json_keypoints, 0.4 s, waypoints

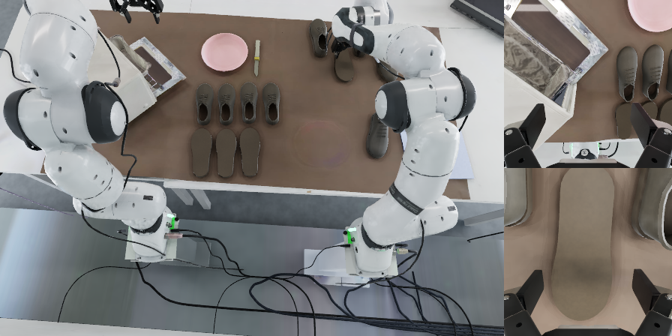R 698 -318 56, 2 -4 -100, 17 -99 4, 88. L 555 409 332, -8 -3 -100, 0 -100 3, 88. Camera -180 20 1085, 33 2 -94, 6 -100 0
{"right": {"points": [696.4, -314.0, 175.7, 689.3, -265.2, 53.7, 707.3, -371.3, 57.8]}, "left": {"points": [564.3, 413.4, 451.3, 555.1, 355.3, 333.5, 555.5, 463.5, 329.9]}}

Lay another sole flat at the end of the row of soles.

{"right": {"points": [701.3, -313.3, 130.4, 695.8, -259.7, 10.3, 706.0, -367.3, 10.4]}, "left": {"points": [564.3, 413.4, 451.3, 555.0, 355.2, 333.6, 555.5, 463.6, 329.9]}}
